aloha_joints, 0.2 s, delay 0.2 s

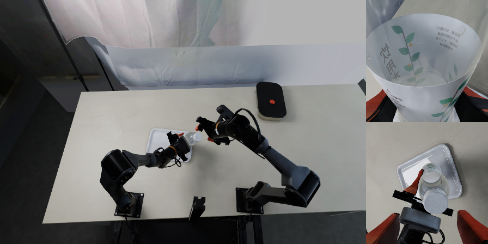R joints 51 74 -75 3 64 74, 227 -67 291, 35 40 -85, -41 -75 -52, 67. L joints -45 98 -32 -9 -32 36, 285 16 102, 71 -51 -48, -70 -49 -51, 58. Camera -154 34 1020, 51 -1 -86, -3 -100 0
[-0.778, 1.715, -0.551, -0.149, -0.561, 0.629, 0.58, 0.883, 1.297, -1.302, 0.051, 1.119, 1.292, 0.67]

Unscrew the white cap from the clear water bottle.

[-0.777, 1.695, -0.552, -0.146, -0.583, 0.628, 0.19, 0.891, 1.310, -1.291, 0.046, 1.121, 1.289, 0.66]
